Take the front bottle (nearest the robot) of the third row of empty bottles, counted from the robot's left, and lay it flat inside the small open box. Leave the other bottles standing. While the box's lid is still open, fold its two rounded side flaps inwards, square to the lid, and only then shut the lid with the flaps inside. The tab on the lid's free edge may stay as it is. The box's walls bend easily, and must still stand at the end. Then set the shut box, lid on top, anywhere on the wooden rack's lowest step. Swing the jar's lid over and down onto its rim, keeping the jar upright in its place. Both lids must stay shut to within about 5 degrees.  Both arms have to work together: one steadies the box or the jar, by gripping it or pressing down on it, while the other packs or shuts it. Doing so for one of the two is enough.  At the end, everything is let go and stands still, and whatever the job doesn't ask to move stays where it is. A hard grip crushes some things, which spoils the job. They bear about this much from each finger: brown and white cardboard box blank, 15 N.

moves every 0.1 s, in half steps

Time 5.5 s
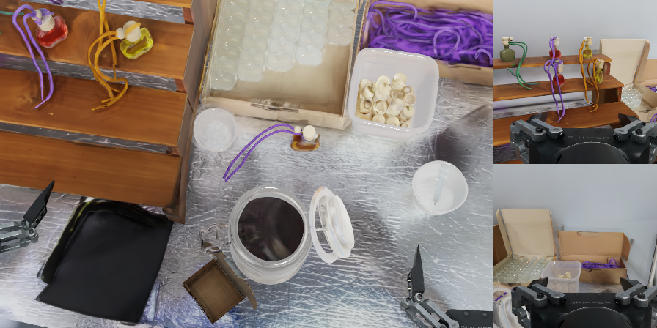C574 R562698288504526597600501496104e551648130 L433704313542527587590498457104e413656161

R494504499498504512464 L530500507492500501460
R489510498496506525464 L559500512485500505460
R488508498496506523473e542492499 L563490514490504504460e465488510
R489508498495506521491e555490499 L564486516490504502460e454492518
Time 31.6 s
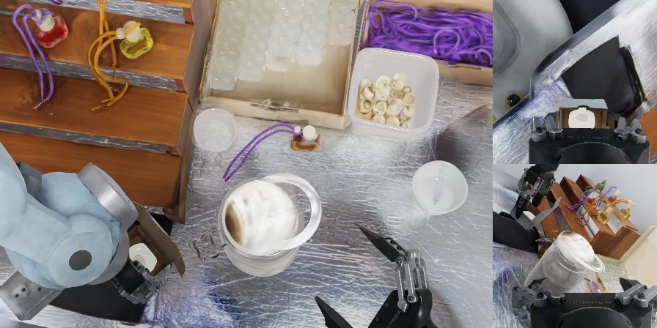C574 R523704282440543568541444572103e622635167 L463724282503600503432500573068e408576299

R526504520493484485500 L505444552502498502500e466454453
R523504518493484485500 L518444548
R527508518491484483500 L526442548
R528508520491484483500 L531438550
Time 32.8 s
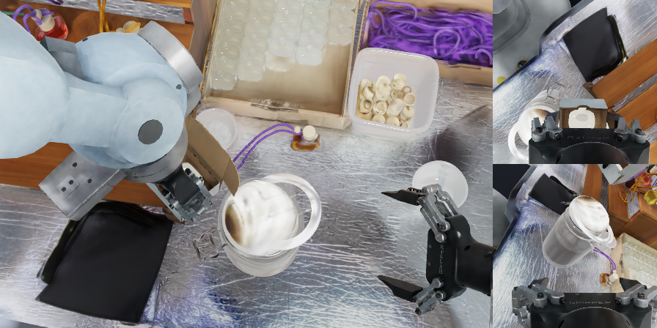C574 R536709289440572535497454589103e630637188 L480697300504600503430500572068e415555287

R528506520491486485500 L568490509506500497500
R531506525493486485500 L573492502
R527506526491486485500 L573496500504500497500
R528506524491486485500 L577498499
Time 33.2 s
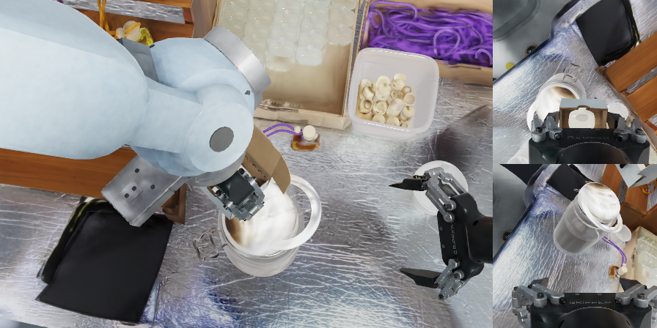C574 R541711292445580523482462591103e628647196 L494695300505600505430500571068e428553290

R526504524491486485500 L576500495504502497500
R519504517494490491500 L551500500e524520524
R517502517497490492500 L550500498e515528530
R525508514492488487500 L566500495501500496500
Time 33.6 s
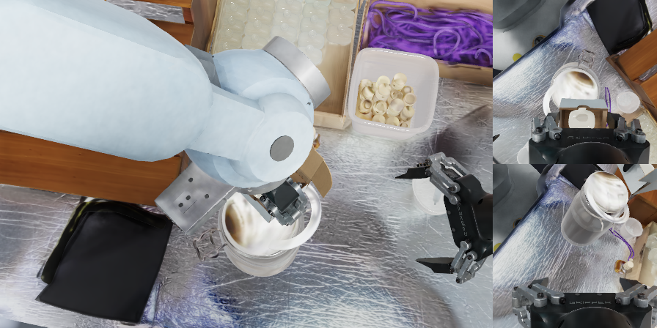C574 R545712294450586514471469591103e627652205 L506695299506600507430499572068e435556295

R526506522491486485500 L582498494
R517502517494492491500e507486543 L550500498e523528527
R519504515494490491500e512476545 L552504497502500498500e516542536
R531508513491486485500 L565508491501498496500
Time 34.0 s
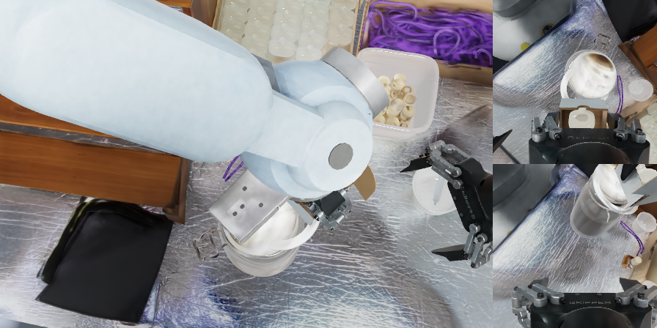C574 R549714296456590504461476589103e627652215 L517696298508599509430499572068e442561300

R530508521491486483500 L579508487
R528506522491484485500e497488565 L573518486504500497500e545558539
R528506520489484486500e501474567 L570528484503498495500e539578548
R532506521489486484500 L566534471499498494500
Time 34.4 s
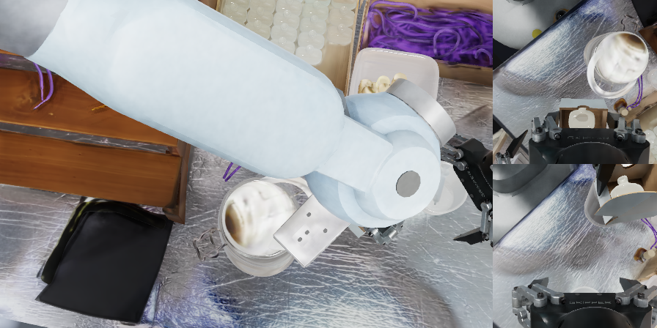C574 R554715299467594493448488585103e626650228 L531700296510599511429499571068e452571306

R528508520491484483500 L558540474501498496500
R530508519491484483500 L551548475504498497500e543588535
R532506519489484484500e503430568 L546552474504498497500e531608541
R522502512494492489500e503444544 L539562467
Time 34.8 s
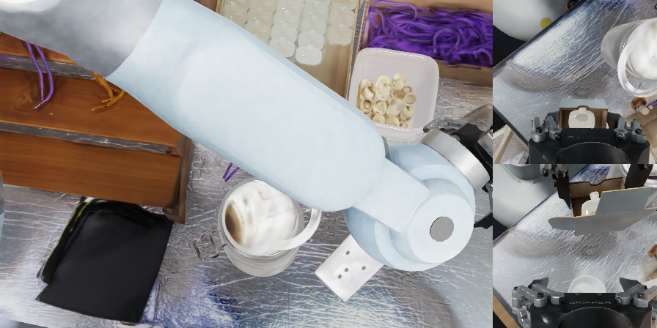C574 R558717301477596484439498579103e627641240 L539708292511598514429498570068e460584311

R514498510 L530566475500498498500
R506500501 L519566483e518600521
R499504494498498502500e505474507 L509570484e500614522
R492508491497496505500e506468509 L505574481
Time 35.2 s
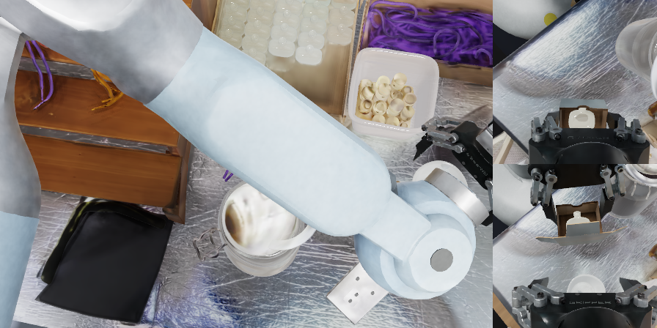C574 R558718302477596483437499578103e627636242 L544723288512598514428499570068e464604315

R496510489496494503500 L502576486
R499508494 L501548492e487582506
R495508493498498502500 L498550490e478594504
R490510490496496503500e500472514 L502560488
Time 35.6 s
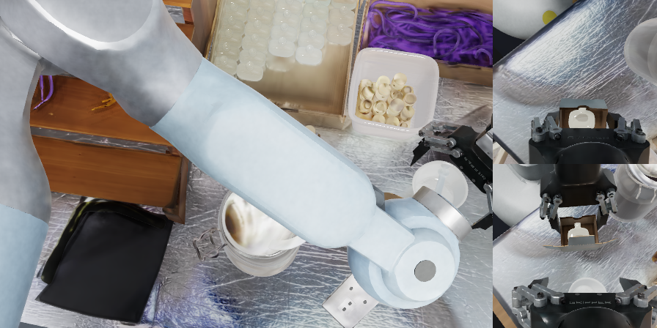C574 R557719300476595480435499576103e627633243 L544734287513598515428499570068e463619316

R487512486494494503500e501464518 L498568486
R497506494 L499552492e483578493
R497506494498496502500 L499540494e472584491
R492508491498496502500 L500536490
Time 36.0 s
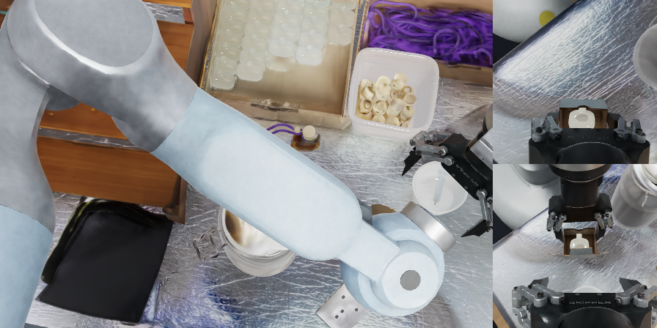C574 R556720298475594478432500574103e627629246 L543744286512598514428499570068e461633314

R492508491496496503500e498478514 L501530494
R492510491e499472516 L500526498e482550489
R500504498500498500500 L499522496e478556488
R497504494498496502500 L501518494
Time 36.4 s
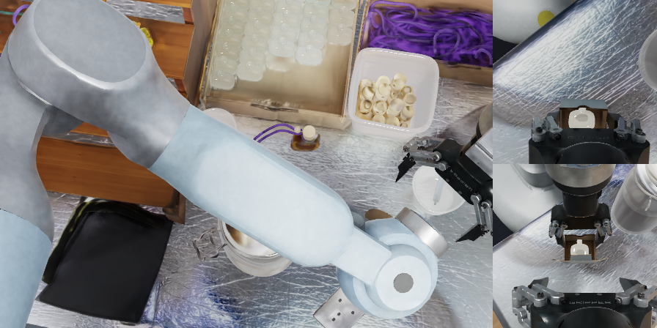C574 R554722296474593475431500572103e627626248 L543749286512598514428499570068e458641313

R492506491496496503500 L504512497
R492510491496496503500e496482515 L502510500e486532490
R494512489496496503500e496478515 L502512498e484538489
R499506496 L501512496
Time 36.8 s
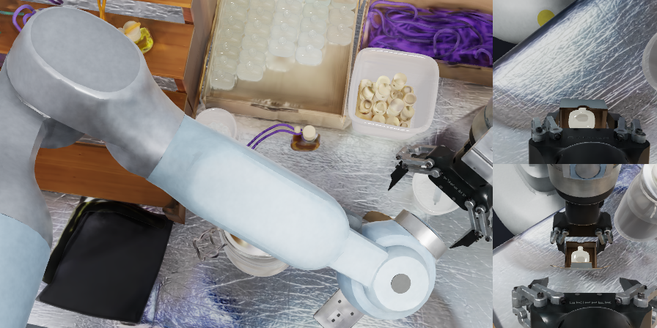C574 R553724294473592473429500570103e626625249 L543751285512598514428499570068e457645311

L502504500
hold
hold
hold
R497526496 L502500502500498498509
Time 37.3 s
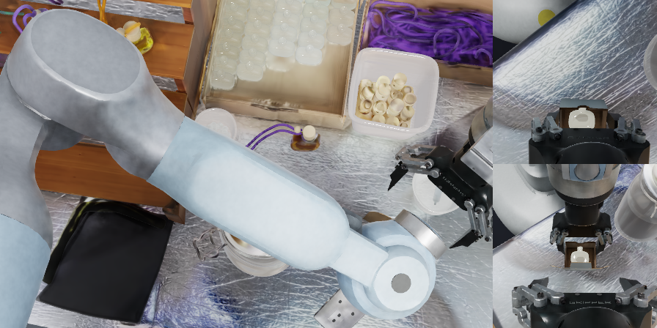C574 R552724295473592473429499570103e626625250 L543751286512598514428499569069e456646311

R497552492 L500500500500498498509
R497568484 L500500500510500488507
R498562486 L502500498519500481500e468534489
R498542490 L491504485514502487500e469538487
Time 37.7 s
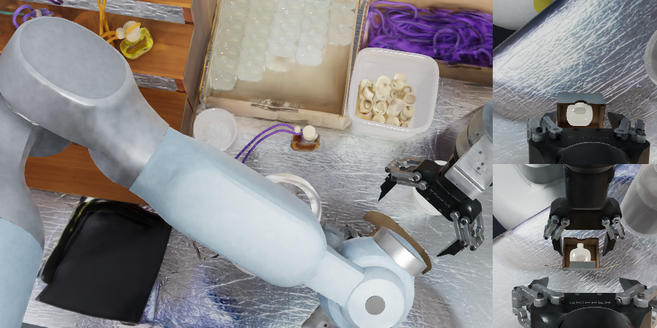C574 R551735293473592473429500570103e625629251 L544750287521595523428499569076e452649310

R496532489 L493504483514500485500
R492530487 L501500494519500479500
R494524487 L490506488512502486500
R494512487 L492506487503502495500e482524487
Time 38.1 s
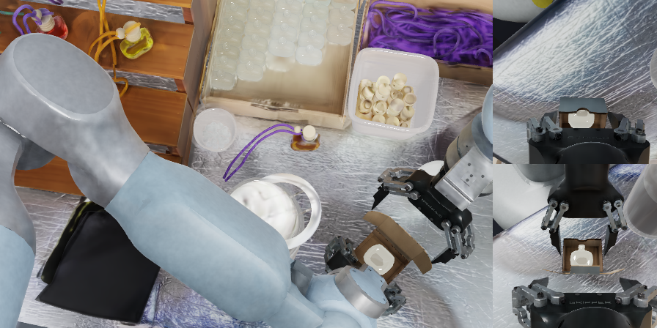C574 R550740291473592473429500570103e624631252 L544750287531589532428500569076e449654308

R492504487 L497502496e486524488
R487502484
R492502487
R494502489
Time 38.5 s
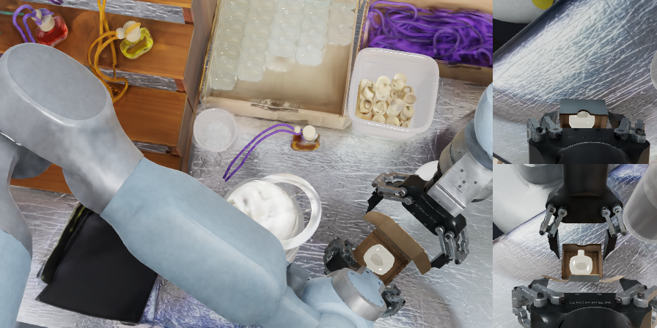C574 R548740290473592473429500570103e624631252 L544751286531589532428500569076e447656307

R494502487
R491502485 Le490518490
R494502487 Le488520488
R496502490
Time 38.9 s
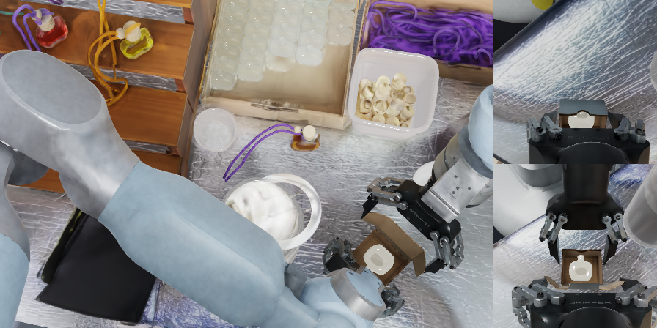C574 R546740288473592473428500570103e624631251 L544751286531589532428500569076e445658306

R501504494
R501504496
R503502495
R504502497
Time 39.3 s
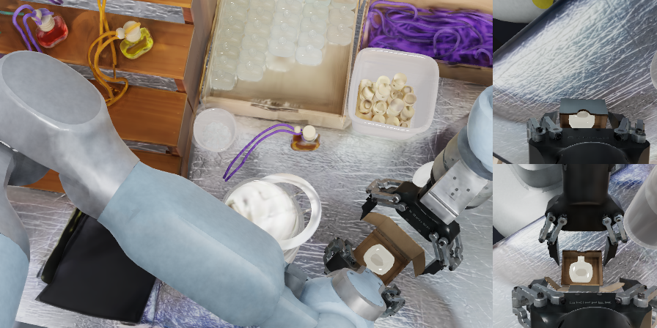C574 R546740288473592473428500570103e624631251 L544751286531589532428500569076e445658306

R502502498
hold
hold
R502500500500500500460
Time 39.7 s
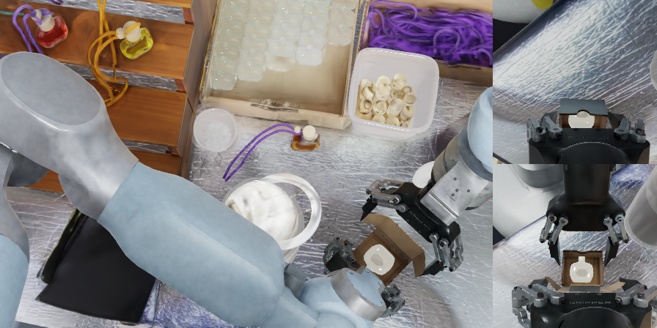C574 R546740287473592473429500570103e624631251 L544751286531589532428500569076e445658306

R502500500500500500460
R500500500500500500467
R500500500500500500486
hold
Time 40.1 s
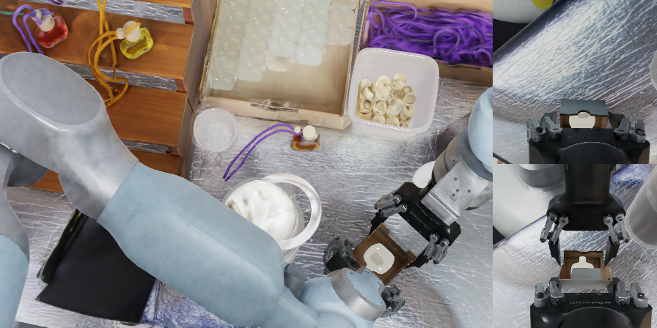C574 R546740287473592473429500570063e624631251 L544751286531589532428500569076e445658306

hold
hold
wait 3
R500500500497500505500
R500500500493500507500
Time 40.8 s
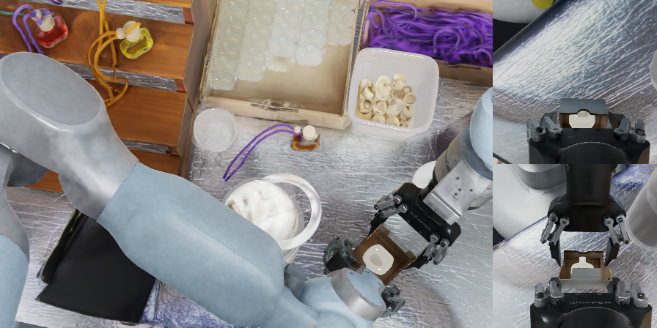C574 R546740287471591471428499570063e624632251 L544751286531589532428500569076e445658306

R502500502491500508500
R502498502491500508500
R502500502495500505500
hold
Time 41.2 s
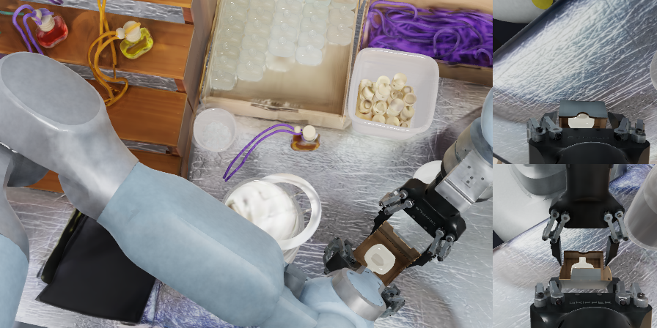C574 R547740288468589468429500570063e624632252 L544751286531589532428500569076e445658306

hold
hold
hold
hold
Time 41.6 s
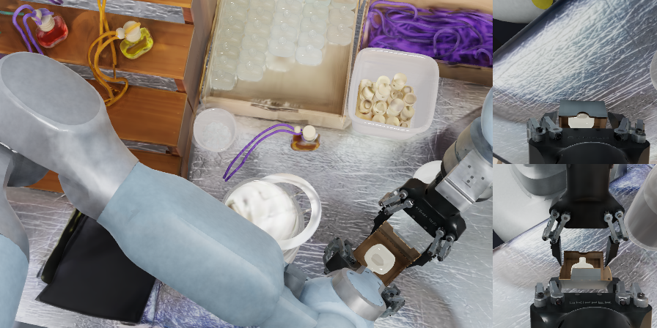C574 R547740287467589467428500570063e623632252 L544751286531589532428500569076e445658306

hold
hold
R498500500500500500508 L500500500500500500489
R498500500500500500509 L500500500500500500489
R500500500500500500507 L500500500500500500492
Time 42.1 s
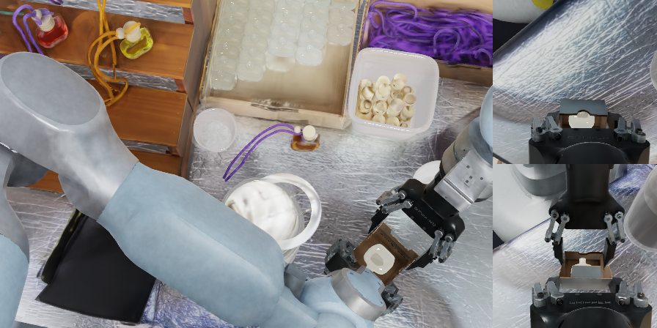C574 R546740287467589467428500570069e623633252 L544751286531589532428500569068e445658306

hold
hold
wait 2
R508490509
R515480516
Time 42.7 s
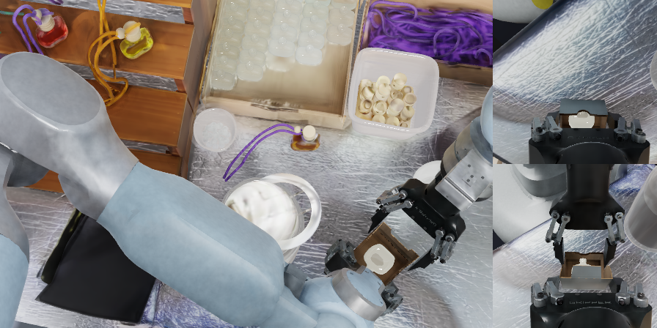C574 R547739287467588466428500570071e623632252 L544751286531589532428500569068e445658306

R520476521
R518480521504500497500
R515484516
R508490509 Le494514491
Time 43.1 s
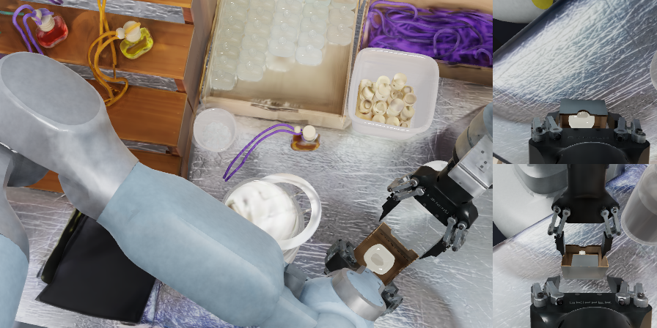C574 R550736291468589468428500570071e624630252 L544750286531589532428500569068e445659305

R507490507 Le492516489
R508488509e499480508
R510488512e499476508
R512488512
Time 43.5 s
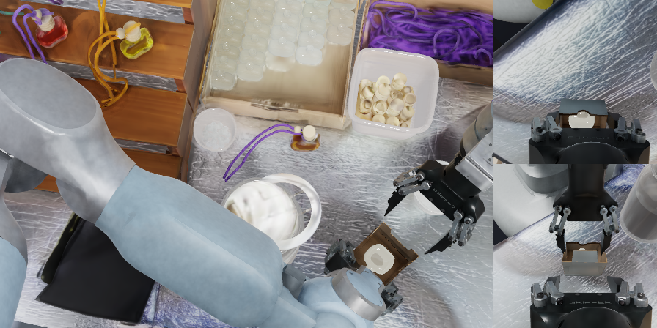C574 R551734292468589468428500570071e624628253 L544751286531589532428500569068e444660305

R508490509
R505494505
R503496504
hold
hold
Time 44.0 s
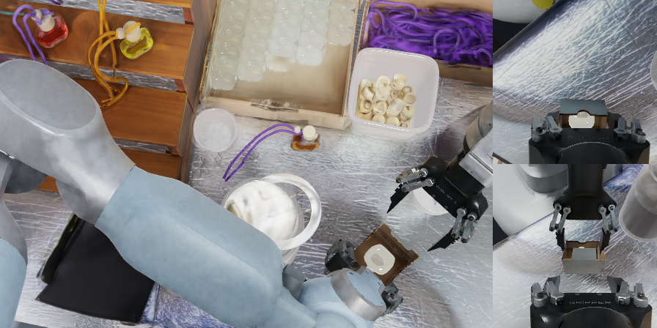C574 R552733293468589468428500570071e624627253 L544751286531589532428500569068e444660304

R495496495500500500460
R490494490500500500460
R483494485500500500470
R483496483502500500489
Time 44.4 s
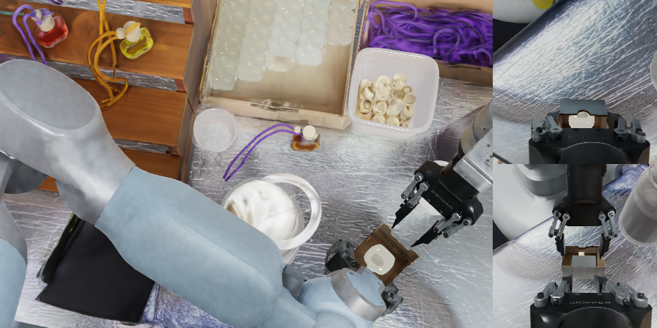C574 R550732291468589468429500570032e624627253 L544751286531589532428500569068e444660304

R480502479
R478506475
R478512475e497498505
R480518475e497502507
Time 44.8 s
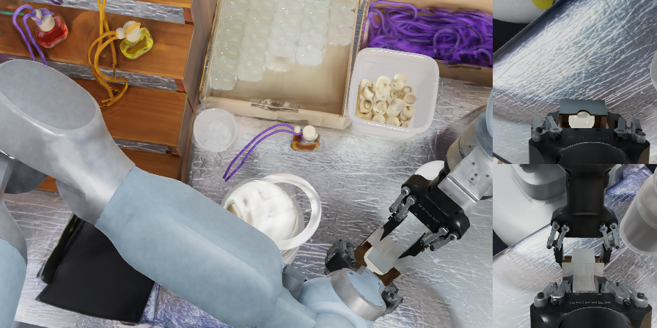C574 R546734287468589469429499570031e625627252 L544751286531589532428500569068e444660304

R484524480
R483526485
R494502491
R504472501
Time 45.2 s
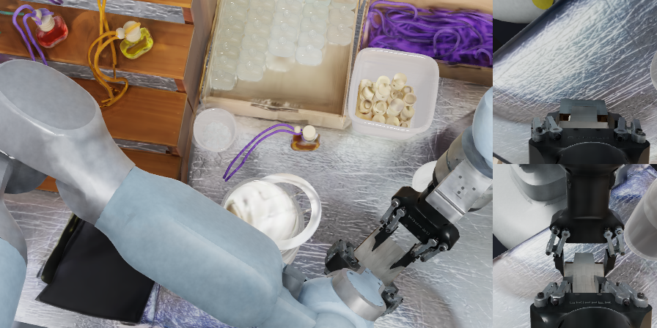C574 R544736284468589468429500570031e624627252 L544751286531589532428500569068e444660304

R526438524
R545420541
R558414553
R562414556
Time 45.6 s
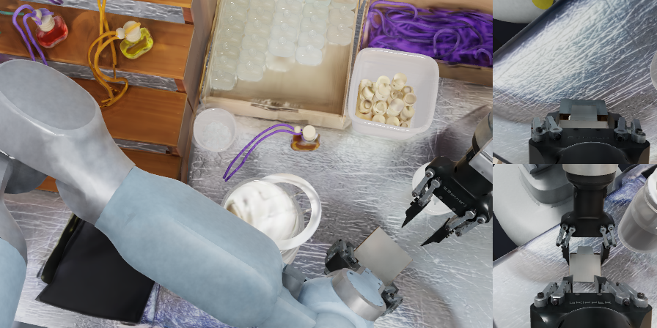C574 R553721291468589467428500569031e626621250 L544751286531589532428500569068e444660304

R539448536
R515484518
hold
hold
L500464500
